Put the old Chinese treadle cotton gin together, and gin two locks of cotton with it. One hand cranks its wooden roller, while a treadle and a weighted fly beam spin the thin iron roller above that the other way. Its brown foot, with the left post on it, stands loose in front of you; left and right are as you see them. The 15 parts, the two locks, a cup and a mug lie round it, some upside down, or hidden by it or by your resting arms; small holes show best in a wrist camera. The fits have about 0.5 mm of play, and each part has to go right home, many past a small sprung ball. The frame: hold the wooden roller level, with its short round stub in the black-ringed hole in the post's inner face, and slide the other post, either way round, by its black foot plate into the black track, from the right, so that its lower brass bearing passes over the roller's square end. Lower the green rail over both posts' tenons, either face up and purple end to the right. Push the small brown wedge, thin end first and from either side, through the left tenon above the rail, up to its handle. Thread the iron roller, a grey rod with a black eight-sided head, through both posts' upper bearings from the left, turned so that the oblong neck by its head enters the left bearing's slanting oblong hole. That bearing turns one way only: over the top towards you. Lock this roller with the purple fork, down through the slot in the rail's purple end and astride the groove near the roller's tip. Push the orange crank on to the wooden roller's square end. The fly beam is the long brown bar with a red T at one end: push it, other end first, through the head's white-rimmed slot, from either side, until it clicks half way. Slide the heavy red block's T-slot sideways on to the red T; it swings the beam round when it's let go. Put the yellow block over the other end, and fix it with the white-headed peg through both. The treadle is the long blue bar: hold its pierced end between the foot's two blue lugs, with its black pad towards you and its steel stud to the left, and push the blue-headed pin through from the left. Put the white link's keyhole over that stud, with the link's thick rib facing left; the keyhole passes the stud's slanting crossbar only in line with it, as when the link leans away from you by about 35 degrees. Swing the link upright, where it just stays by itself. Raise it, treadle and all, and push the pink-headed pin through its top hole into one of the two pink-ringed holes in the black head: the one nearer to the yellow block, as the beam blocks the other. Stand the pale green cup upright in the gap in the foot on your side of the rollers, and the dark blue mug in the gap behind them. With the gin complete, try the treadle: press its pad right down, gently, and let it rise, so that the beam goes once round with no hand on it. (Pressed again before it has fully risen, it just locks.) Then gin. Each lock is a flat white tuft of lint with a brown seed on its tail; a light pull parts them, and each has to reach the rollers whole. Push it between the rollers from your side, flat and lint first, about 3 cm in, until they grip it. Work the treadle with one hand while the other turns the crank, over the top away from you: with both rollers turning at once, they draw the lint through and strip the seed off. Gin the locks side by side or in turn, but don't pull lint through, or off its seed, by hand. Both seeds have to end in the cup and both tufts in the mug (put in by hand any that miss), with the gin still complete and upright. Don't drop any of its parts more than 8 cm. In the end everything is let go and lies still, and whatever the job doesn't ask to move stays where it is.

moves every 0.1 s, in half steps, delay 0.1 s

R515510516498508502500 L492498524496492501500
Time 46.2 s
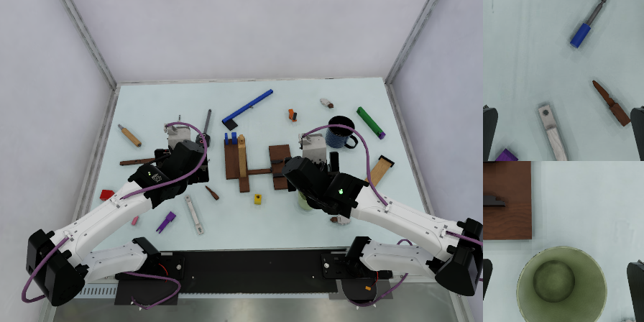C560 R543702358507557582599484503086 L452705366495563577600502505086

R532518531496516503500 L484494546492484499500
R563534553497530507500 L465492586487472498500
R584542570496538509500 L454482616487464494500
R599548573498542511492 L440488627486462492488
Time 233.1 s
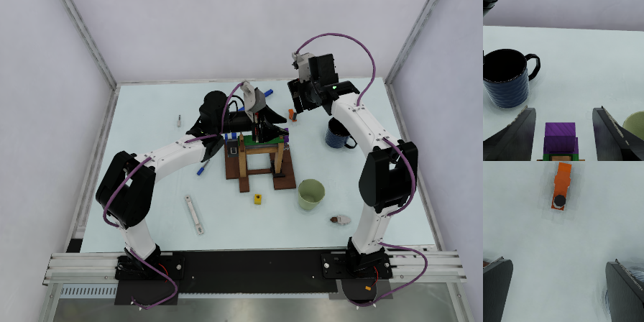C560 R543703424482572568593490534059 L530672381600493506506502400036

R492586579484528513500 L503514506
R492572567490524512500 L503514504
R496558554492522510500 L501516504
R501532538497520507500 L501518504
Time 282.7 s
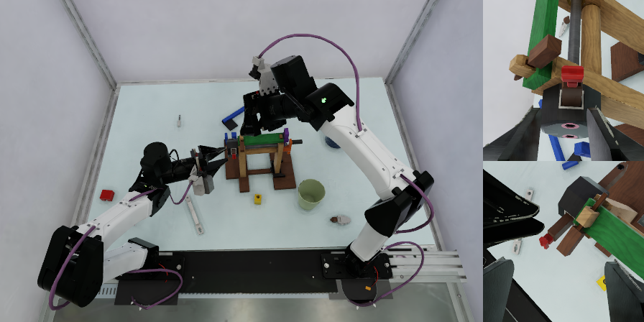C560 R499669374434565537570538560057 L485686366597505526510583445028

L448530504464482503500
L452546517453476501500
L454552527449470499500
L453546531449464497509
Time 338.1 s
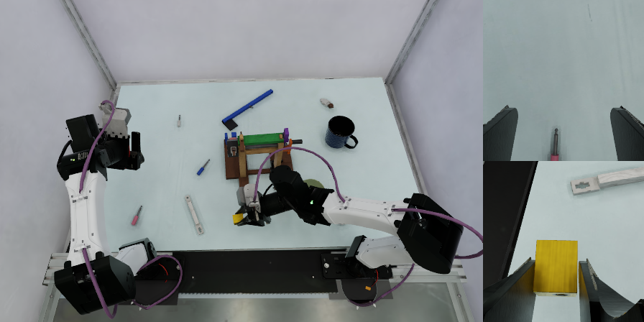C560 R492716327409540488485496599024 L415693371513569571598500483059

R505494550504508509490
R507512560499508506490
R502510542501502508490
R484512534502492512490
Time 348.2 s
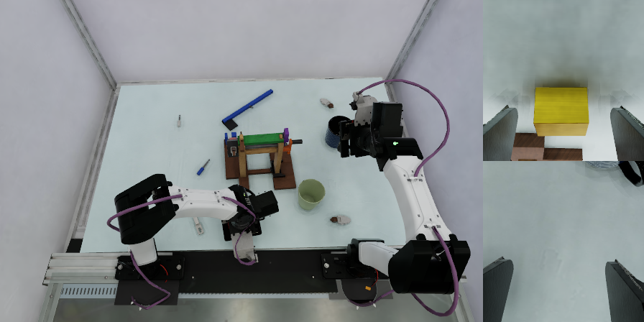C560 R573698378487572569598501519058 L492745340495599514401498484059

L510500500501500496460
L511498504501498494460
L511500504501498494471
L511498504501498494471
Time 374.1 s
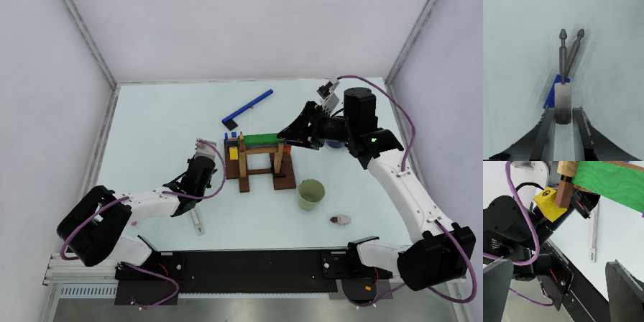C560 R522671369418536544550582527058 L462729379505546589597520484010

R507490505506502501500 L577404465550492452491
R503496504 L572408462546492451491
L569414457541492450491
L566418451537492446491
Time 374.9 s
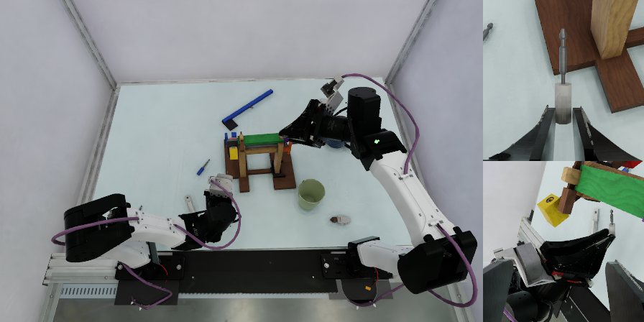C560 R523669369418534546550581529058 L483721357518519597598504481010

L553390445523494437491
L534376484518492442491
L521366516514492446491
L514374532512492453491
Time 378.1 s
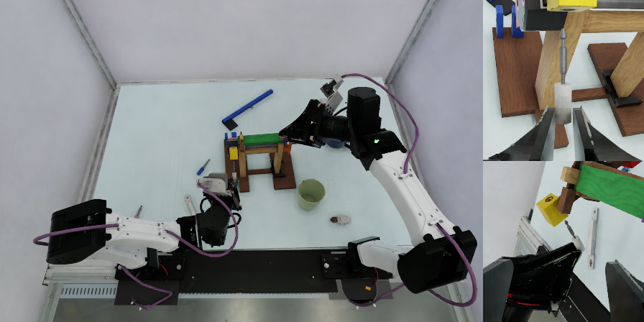C560 R523670369418534546550581529058 L488699357519503598596481481010

L505482503499500492491
L505480503501500492491
L503482504501500492491
L501488504
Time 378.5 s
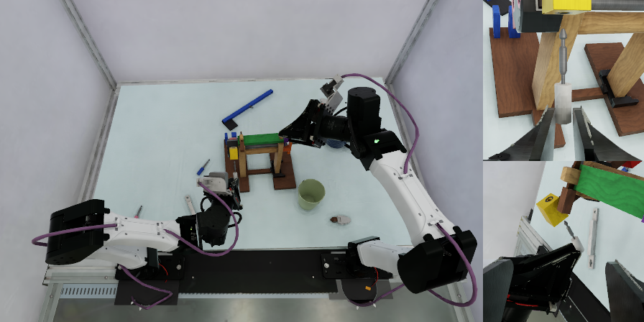C560 R523670369418534546550581529058 L488698357520503598596479481010

L500496502
hold
hold
hold
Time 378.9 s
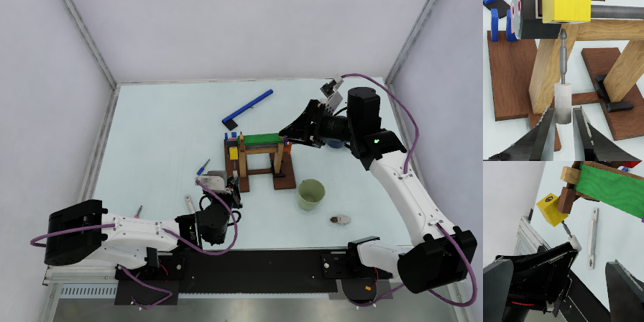C560 R523670369418535545550581529058 L488697357520502598596477481010

L500498502
L501494504
L499492506
L499490508
L498490509
L498490511
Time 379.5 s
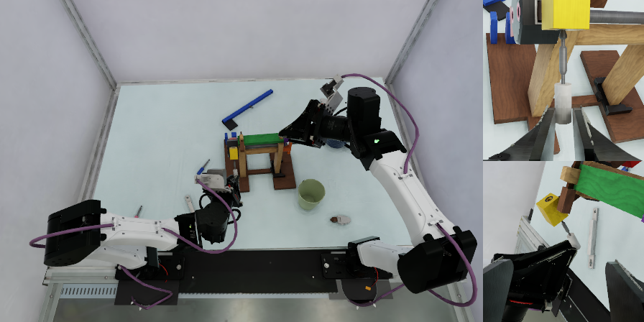C560 R523670369418535545550581529058 L488696358520502598595477481010

L500490510
L499490508
L499494506
L499496504
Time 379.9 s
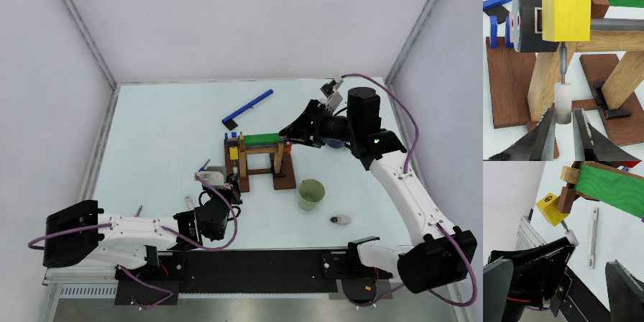C560 R523670369418535545550581529058 L488695359520502598595476481010

L499496504
L498498502
L498498502
hold
L500496502499494506491
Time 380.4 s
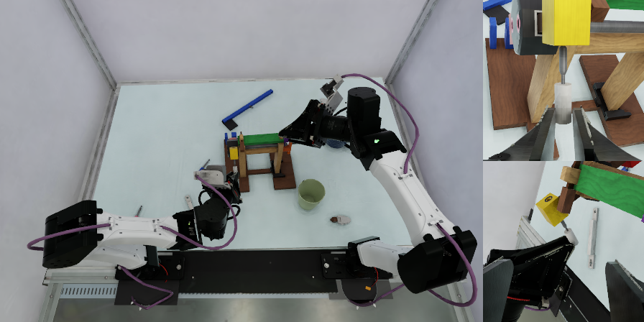C560 R523670369418535545550581529058 L488695359520502598595476481010

L503494504500486510491
L501490508500486510491
L500490510499488506491
L496490509502502498491
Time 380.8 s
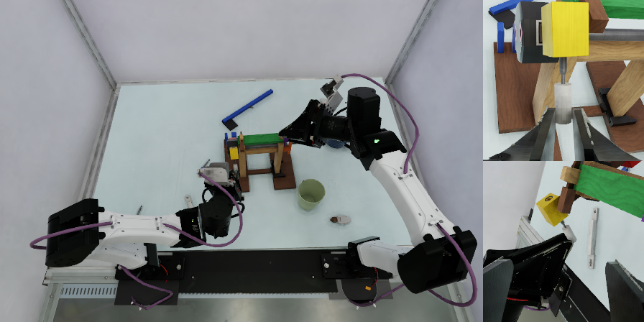C560 R523670369418535545550581529058 L489693361515503599597479486009

L495492507502512487491
L495492507503520481491
L497496505504526477491
L501494504503518485491
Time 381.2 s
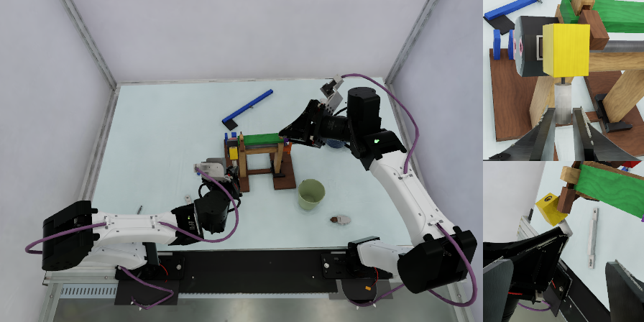C560 R523670369418535545550581529058 L488691363522502598595475480010

L503490506502506491491
L503488506502494500491
L503484506500488502491
L503486506501488504491
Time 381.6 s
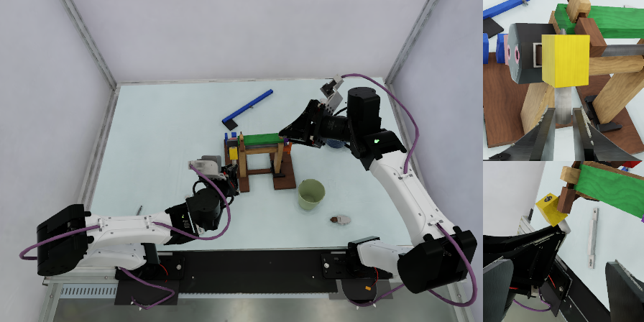C560 R523670369418535545550581529058 L488690364523502597594474478010

L502490502502492502491
L500490502502494498491
L500488502503494495491
L500488502503494495491
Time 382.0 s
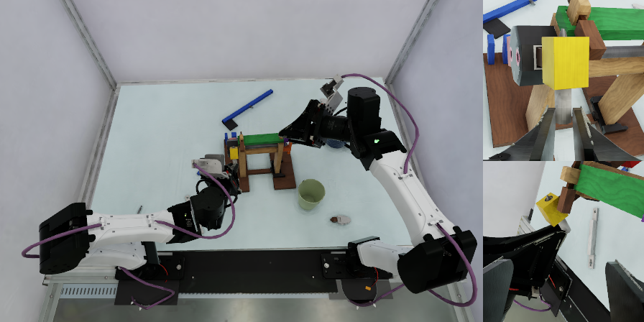C560 R523670369418535545550581529058 L488690364522503598595476479009

L500488502503494495491
L500490502503496495491
L500490502503496493491
L500490502503498493491
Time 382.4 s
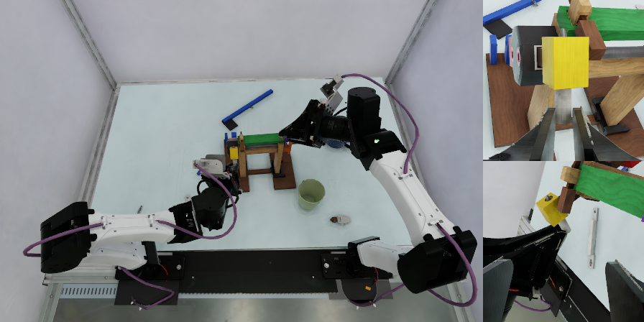C560 R523670369418535545550581529058 L488690364520503598595477481009

L500488502503498493491
L500490502501500494491
L500490502501500494491
L500490500501500494491
L500494502501500496491
L500500502500500500491
L500500502500500500516
L500500502500500498516
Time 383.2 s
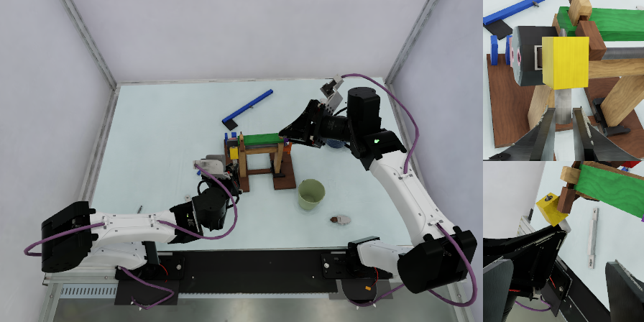C560 R523670369418535545550581529058 L488690364520502598595477481010

L500500502500500498514
L498516498497500507500
L497530494494502513500
L497530494494502513500
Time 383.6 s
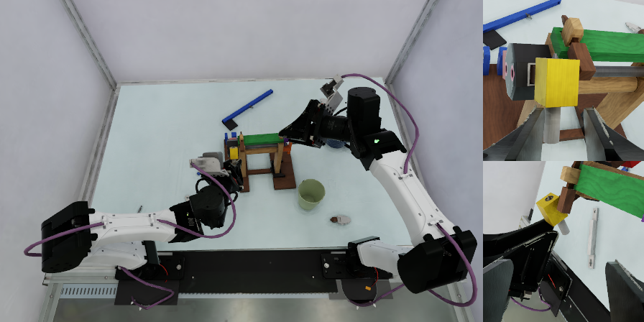C560 R523670369418535545550581529058 L489686365519499598594471482024

L497530494494502513500
L489520476495502515500
L484510458494502513500
L482490446496502511500
L481478442498502509500
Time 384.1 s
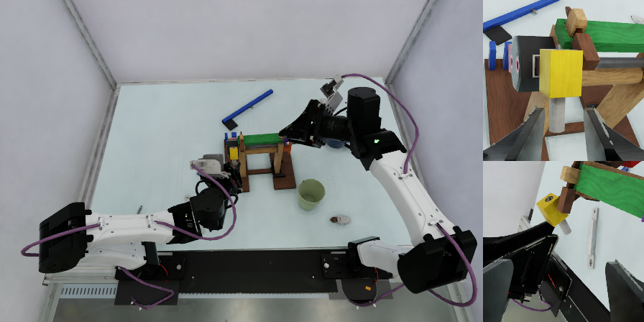C560 R523670369418535545550581529058 L488685360520500598594473481024

L496464478495502515500
L513450514494502521500
L527442548493506528500
L535452567492510534500
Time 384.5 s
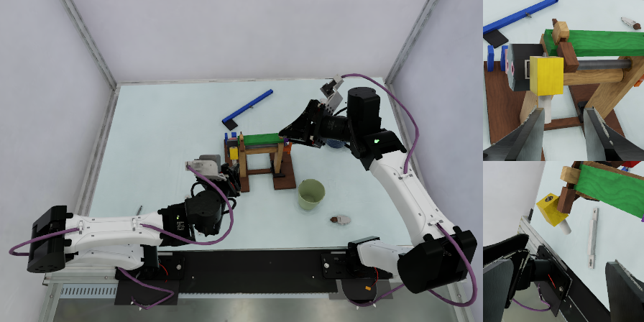C560 R523670369418535545550581529058 L488676359520501598595474481024

L538476574491518540508
L542486576489524541508
L539494578489528539512
L538494583489530537506
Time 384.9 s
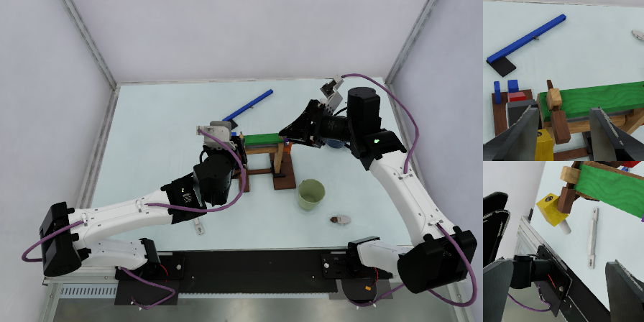C560 R523670369418535545550581529058 L492667374520506598597486481033

L533504591488532535510
L532514598488534535506
L527532603486536535510
L524544605486538533506
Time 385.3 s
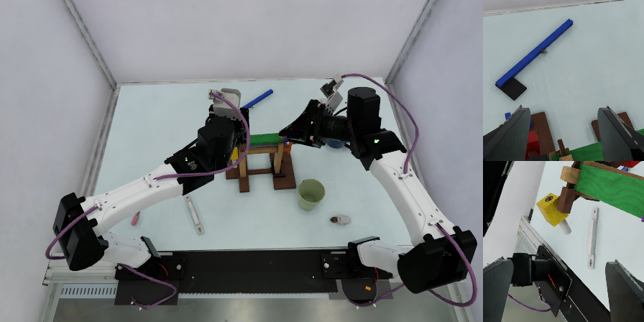C560 R523670369418535545550581529058 L493666390525513596597496475044

L520558598485540529510
L516566588486540525507
L515576581488540523510
L514582577489540518506
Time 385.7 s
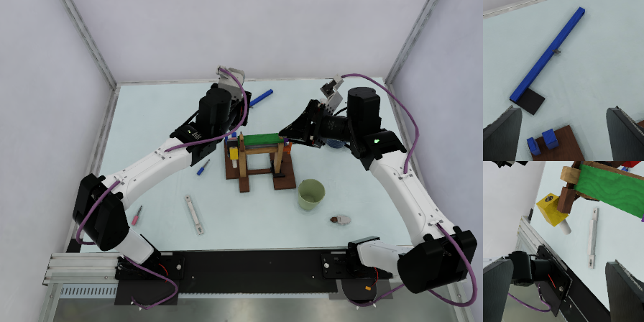C560 R523670369418535545550581529058 L492677409533527590593507464056

L514590577491540516500
L515592579492540512500
L519592580494542509500
L522590583495544505500
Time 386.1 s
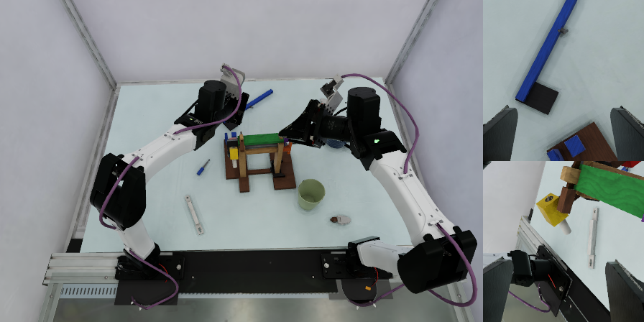C560 R523670369418535545550581529058 L490696422541540582587511451060

L528590584496546503500
L532590584496546499500
L542586582495548497500
L549582580493548495500
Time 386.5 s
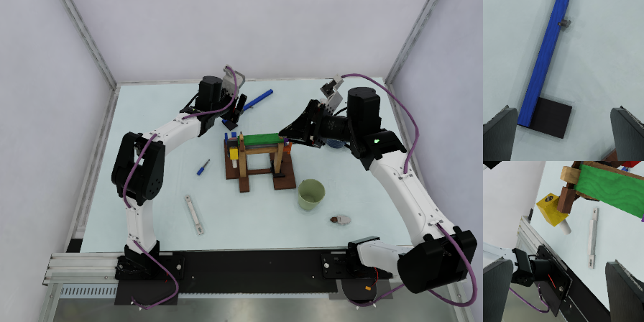C560 R523670369418535545550581529058 L490715436552547572578508438060

L552566570493546493500
L549560554491542494500
L542546529489536496500
L535534514491530496500
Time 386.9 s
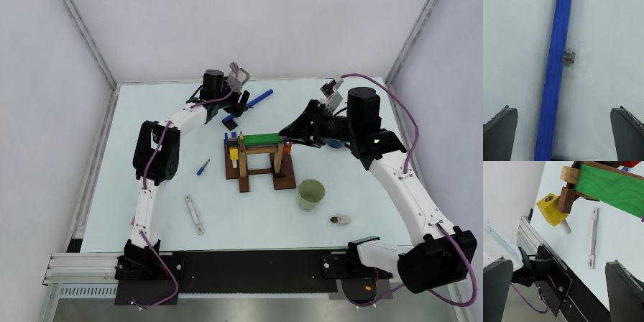C560 R523670369418535545550581529058 L496725449563547562568505427060

L526520497491524498500
L516512489493518497500
L510506486495514497500
L508506488497512496500
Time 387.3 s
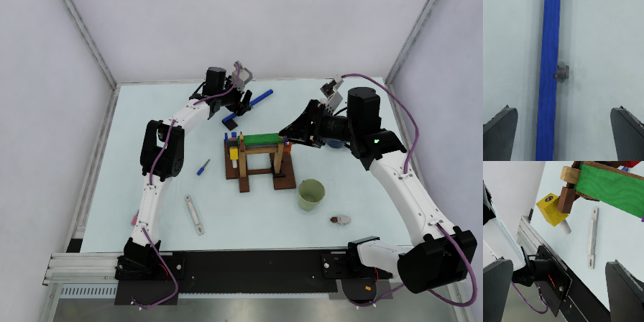C560 R523670369418535545550581529058 L499727450567549557564503423060

L506506491497510496500
L506504491498510498500
L506506491498508498500
L505506495
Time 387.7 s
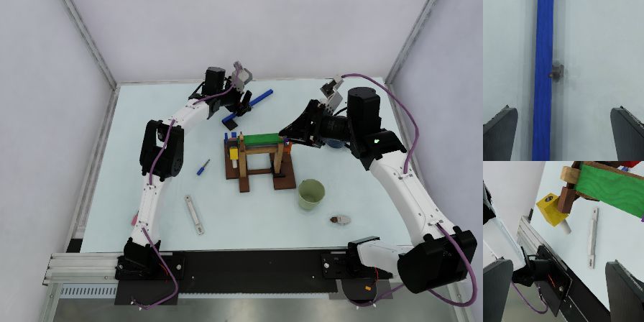C560 R523670369418535545550581529058 L499727449569549554561501421060

L504504497
L502504500
hold
hold
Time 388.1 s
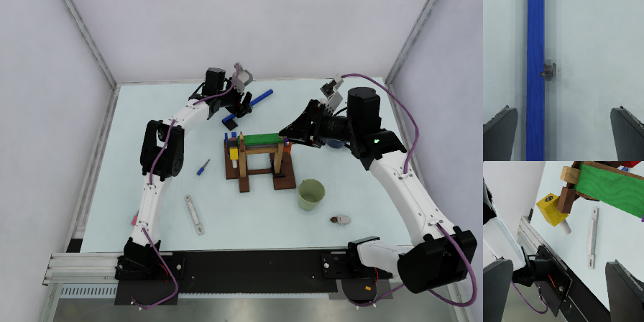C560 R523670369418535545550581529058 L500728448570549552560500420060

hold
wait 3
L493512518500498500484
L489522530500496500484
L487530537500496500488
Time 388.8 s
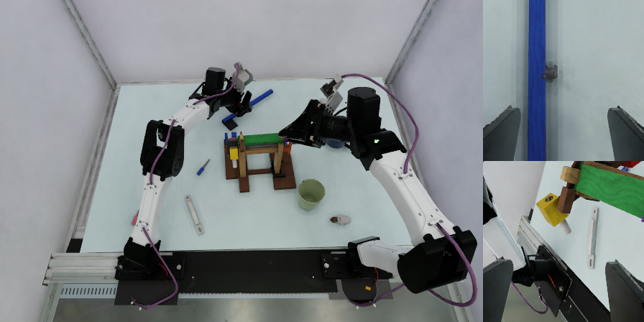C560 R523670369418535545550581529058 L500728450570547553560501420045

L486542525498498502495
L490540512
L497532505
L501518504
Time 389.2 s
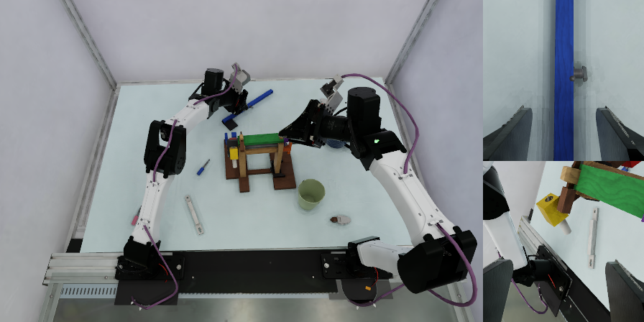C560 R523670369418535545550581529058 L498735454569549554561501421040

L503512504
L503510504
L503512504
L503516504
